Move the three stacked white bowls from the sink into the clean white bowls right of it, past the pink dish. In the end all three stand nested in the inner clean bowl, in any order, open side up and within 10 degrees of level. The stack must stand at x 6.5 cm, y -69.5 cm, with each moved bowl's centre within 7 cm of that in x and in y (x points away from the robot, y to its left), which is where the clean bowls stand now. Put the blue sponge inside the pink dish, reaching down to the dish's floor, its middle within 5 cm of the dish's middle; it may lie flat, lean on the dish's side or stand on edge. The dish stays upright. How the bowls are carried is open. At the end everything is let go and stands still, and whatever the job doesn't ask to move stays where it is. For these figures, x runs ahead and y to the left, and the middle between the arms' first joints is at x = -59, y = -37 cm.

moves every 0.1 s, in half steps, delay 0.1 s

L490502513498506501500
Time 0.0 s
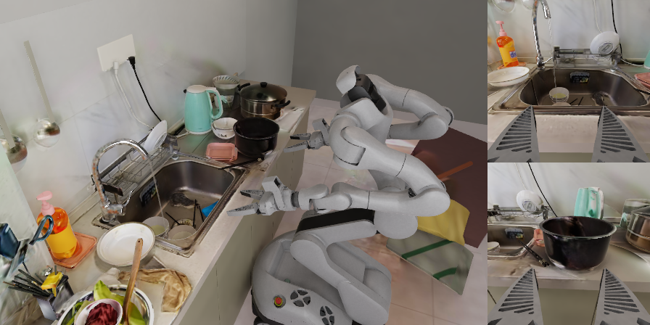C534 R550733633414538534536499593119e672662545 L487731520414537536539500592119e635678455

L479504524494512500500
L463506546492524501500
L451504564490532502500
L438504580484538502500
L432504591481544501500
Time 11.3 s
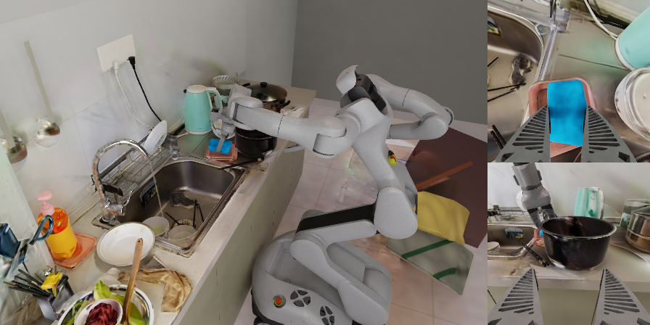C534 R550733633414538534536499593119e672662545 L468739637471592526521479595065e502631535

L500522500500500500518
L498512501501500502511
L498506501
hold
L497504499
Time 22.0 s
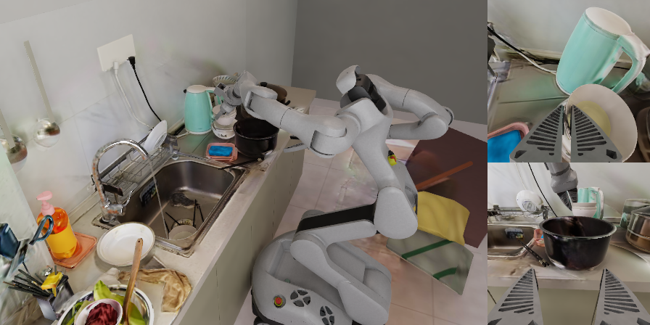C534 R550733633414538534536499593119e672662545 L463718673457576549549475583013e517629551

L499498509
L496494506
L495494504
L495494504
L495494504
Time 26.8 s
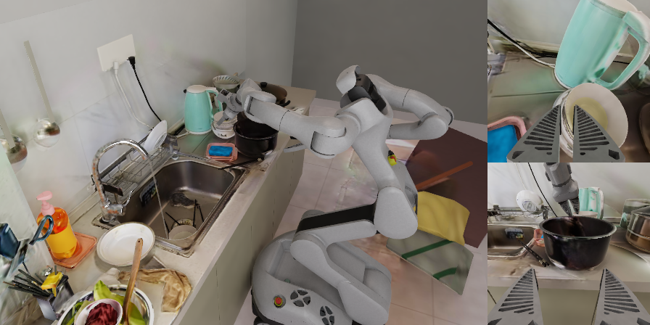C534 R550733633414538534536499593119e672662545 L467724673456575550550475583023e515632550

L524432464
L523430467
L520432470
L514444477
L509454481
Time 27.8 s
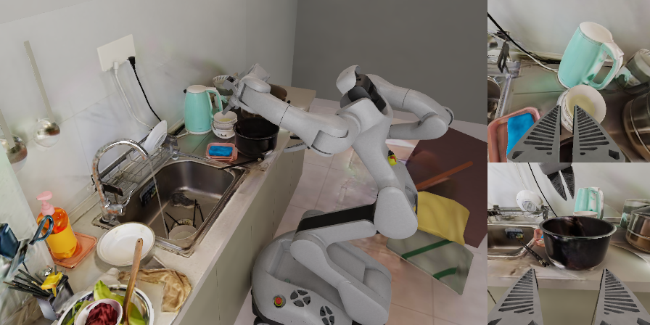C534 R550733633414538534536499593119e672662545 L474705663456575549550475583023e509617538

hold
hold
hold
hold
hold
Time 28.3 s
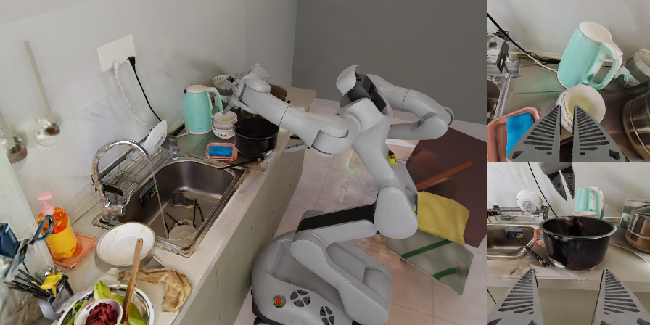C534 R550733633414538534536499593119e672662545 L474705663456575550550474583023e509617538

hold
hold
hold
hold
hold
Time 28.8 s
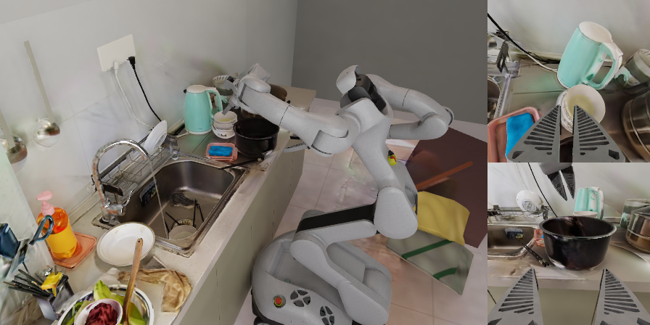C534 R550733633414538534536499593119e672662545 L474705663456575550550474583023e509617538

hold
hold
hold
hold
hold
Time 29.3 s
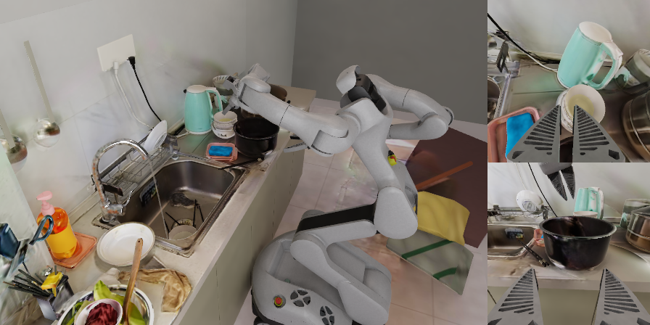C534 R550733633414538534536499593119e672662545 L474705663456575550550474583023e509617538

done
